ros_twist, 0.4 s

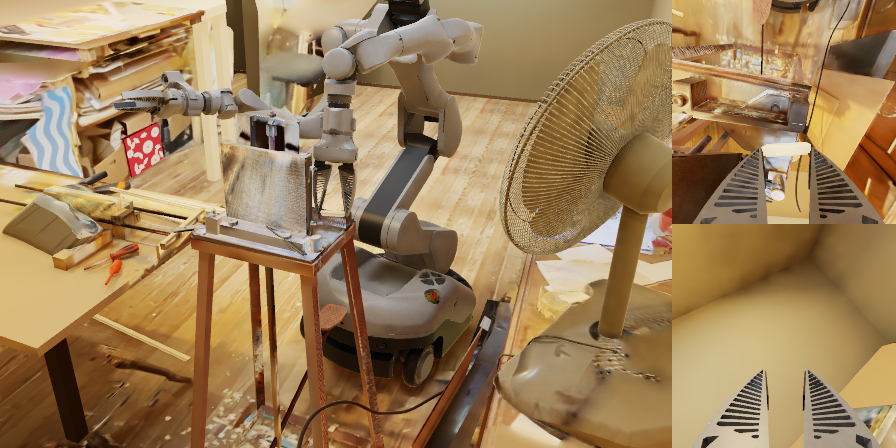R 746 -454 327, 96 -20 21, -2 -78 -62, 48. L 701 217 164, 26 11 -96, -35 94 1, 60. Base. Camera 1825 1001 825, -73 -51 -46, -57 82 0

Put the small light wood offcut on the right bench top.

right_twist: {linear: {x: 0.000, y: 0.000, z: 0.000}, angular: {x: 0.00, y: 0.00, z: 0.00}}
right_gripper: {position: 0.049}
left_twist: {linear: {x: 0.006, y: -0.011, z: 0.012}, angular: {x: -0.02, y: -0.02, z: 0.00}}
left_gripper: {position: 0.059}
cmd_vel: {linear: {x: 0.000, y: 0.000}, angular: {z: 0.000}}
